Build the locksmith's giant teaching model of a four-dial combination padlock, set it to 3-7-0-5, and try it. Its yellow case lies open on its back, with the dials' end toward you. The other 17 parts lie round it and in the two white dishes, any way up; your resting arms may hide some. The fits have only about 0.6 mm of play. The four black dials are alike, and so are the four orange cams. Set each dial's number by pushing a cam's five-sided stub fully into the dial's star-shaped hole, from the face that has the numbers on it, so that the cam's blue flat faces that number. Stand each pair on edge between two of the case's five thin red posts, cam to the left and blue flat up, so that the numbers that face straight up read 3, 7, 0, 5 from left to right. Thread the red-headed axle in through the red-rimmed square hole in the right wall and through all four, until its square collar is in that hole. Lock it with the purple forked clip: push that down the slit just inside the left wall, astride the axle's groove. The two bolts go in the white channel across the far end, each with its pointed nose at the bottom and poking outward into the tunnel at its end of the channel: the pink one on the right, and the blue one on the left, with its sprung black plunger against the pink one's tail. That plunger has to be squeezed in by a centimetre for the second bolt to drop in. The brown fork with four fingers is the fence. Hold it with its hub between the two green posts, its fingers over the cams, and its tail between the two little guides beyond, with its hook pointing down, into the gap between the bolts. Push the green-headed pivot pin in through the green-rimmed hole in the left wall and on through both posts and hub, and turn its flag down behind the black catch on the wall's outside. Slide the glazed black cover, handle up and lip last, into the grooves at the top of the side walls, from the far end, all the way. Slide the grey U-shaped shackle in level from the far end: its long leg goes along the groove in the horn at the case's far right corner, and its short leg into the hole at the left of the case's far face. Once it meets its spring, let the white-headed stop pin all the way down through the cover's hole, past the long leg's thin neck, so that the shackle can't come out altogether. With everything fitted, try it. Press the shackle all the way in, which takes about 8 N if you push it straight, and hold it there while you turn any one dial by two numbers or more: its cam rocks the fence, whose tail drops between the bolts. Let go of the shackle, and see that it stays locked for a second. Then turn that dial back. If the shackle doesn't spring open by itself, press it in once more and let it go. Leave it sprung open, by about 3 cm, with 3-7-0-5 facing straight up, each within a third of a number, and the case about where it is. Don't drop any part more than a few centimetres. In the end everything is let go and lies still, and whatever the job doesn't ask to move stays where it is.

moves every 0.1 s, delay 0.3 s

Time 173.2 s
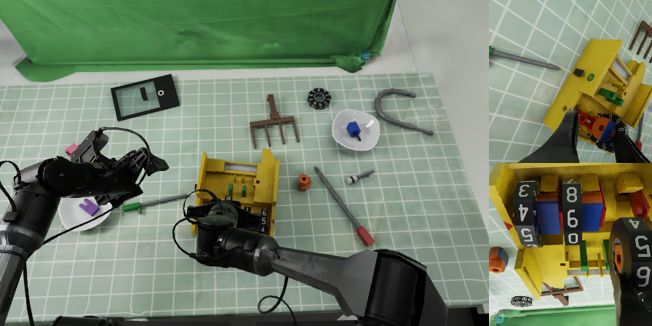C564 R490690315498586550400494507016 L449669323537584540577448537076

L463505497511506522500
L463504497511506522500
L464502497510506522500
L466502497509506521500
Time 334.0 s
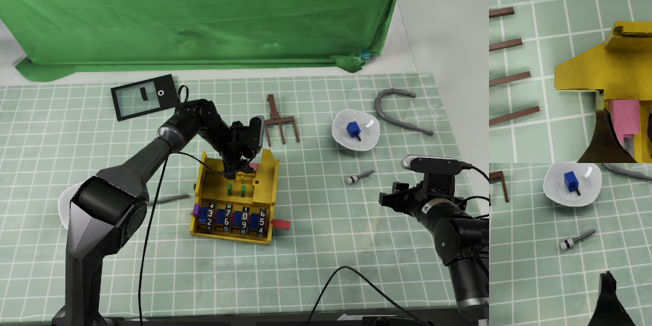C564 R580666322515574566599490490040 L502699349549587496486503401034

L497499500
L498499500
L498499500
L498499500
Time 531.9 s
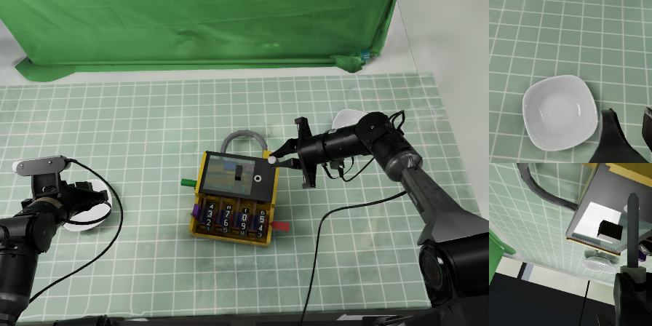C564 R513676338426567506512522403016 L416670319492577563599503510026

R490502504490508519490
R493503505492507515490
R495502505494505511490
R496500505496503509490
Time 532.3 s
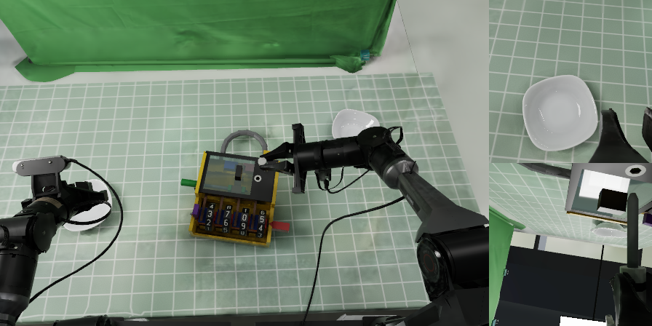C564 R508677336413549506500512401016 L416670319492577563599503510026

R497500504497503507490
R498500503497502507490
R498501503497502507490
R498499504498502506490
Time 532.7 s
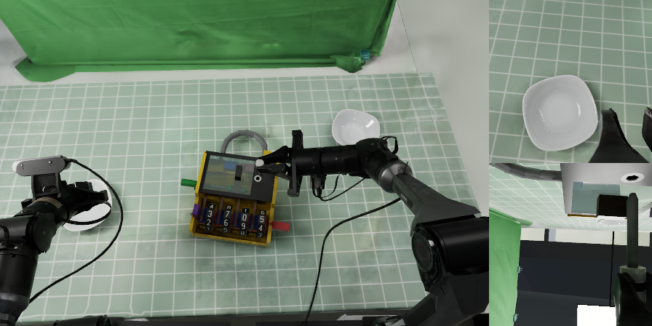C564 R507680337410543508494505400016 L416670319492577563599503510026

R498496504499501505490
R498493504500501504490
R499492503501500503490
R499492503501500503490
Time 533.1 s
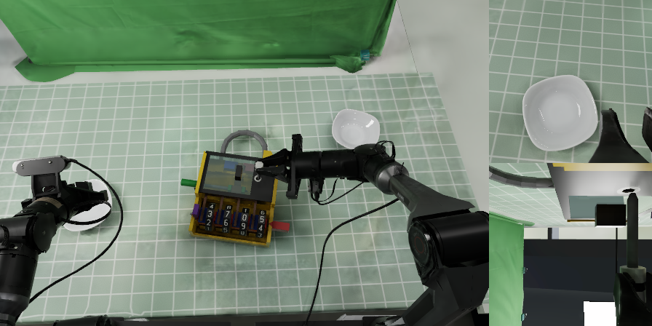C564 R506682337409541508492502400016 L416670319492577563599503510026

R499492503501500503490
R499492503
R499494503
R499496503
R499497502
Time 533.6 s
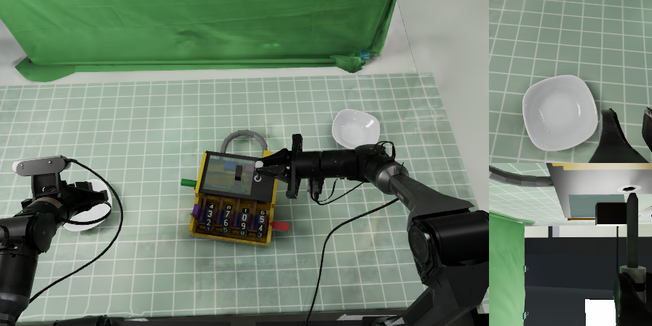C564 R506681337408539508492501400016 L416670319492577563599503510026

hold
hold
hold
hold
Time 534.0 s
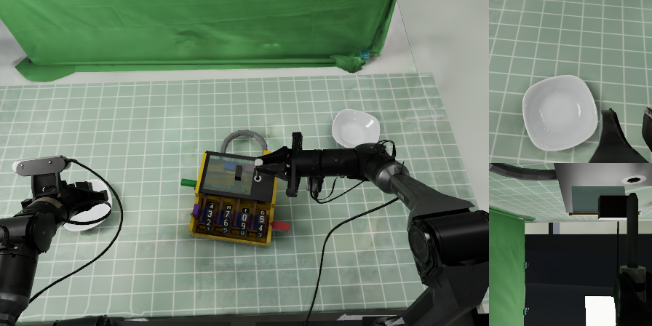C564 R506680337408538508492502400016 L416670319492577563599503510026

R500501499499500500490
R501501499498500500490
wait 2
R501503500
R501505500
R501506500
R501507500
R500508500
R500509500
R500508499
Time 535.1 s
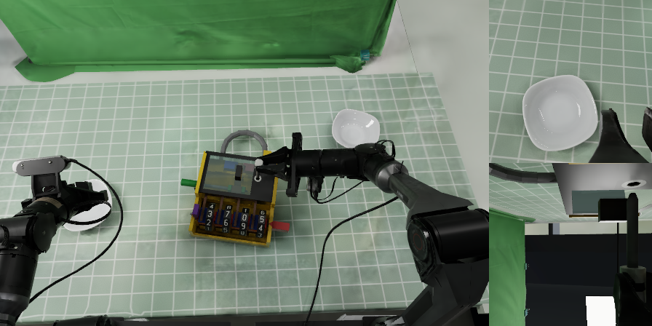C564 R506681338408538508492501400016 L416670319492577563599503510026

R501509499
R501511498
R501513498
R500515499
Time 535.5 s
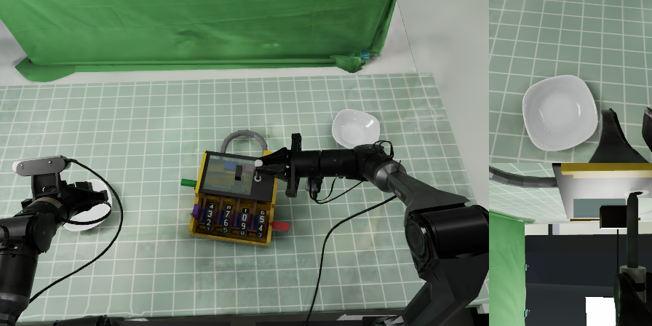C564 R506683338408538508492501400016 L416670319492577563599503510026

R500516499
R500518500
R500519500
R500516499
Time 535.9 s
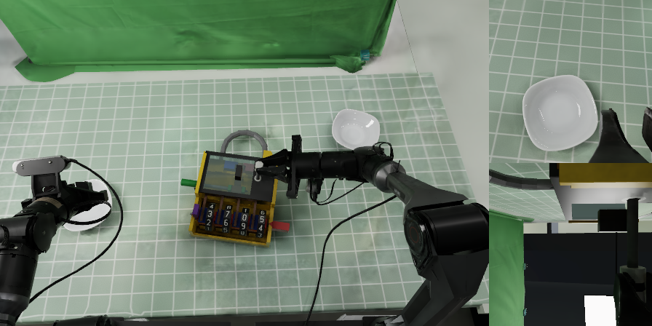C564 R506685338407537507493501400016 L416670319492577563599503510026

R500514498
R499514498
R499514498
R500514498
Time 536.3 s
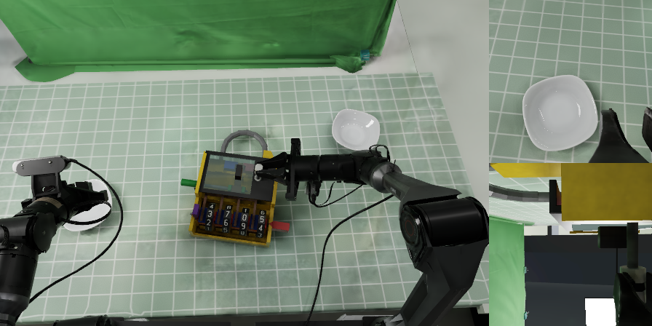C564 R506688338407537507492501400016 L416670319492577563599503510026

R500514498
R499514498
R499517498
R500519499
